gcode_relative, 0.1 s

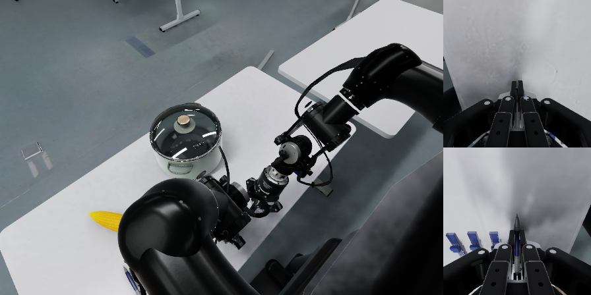R 289 -20 19, -1 37 -93, -100 -1 0, 8. L 287 103 18, 0 1 -100, 100 2 0, 5. Camera 166 219 725, 43 -36 -83, -64 -77 0

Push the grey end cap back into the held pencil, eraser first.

T1 G91 G1 X0.3 Y-0.1 Z0.0 A0.0 B0.0 C0.0 S0.0
T2 G91 G1 X0.3 Y-0.4 Z-0.3 A0.0 B0.0 C0.0 S0.0
